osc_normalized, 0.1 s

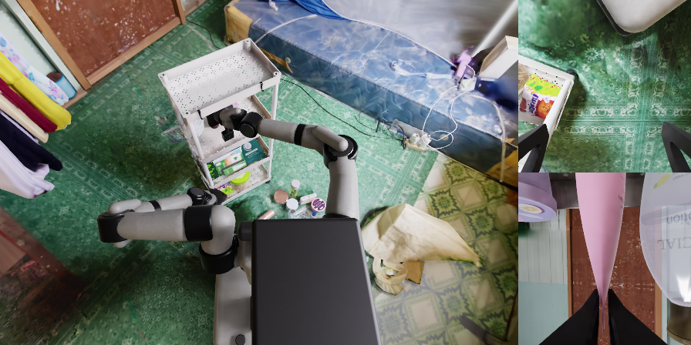R 535 220 683, 76 48 -43, -53 85 1, 7. L 245 241 358, 1 3 -100, -83 55 1, 89. Camera -161 43 1494, 46 0 -89, 0 -100 0

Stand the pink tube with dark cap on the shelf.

[-0.001, 0.000, -0.011, -0.002, 0.005, 0.000, 0.26, 0.000, 0.000, 0.000, 0.000, 0.000, 0.000, -0.98]
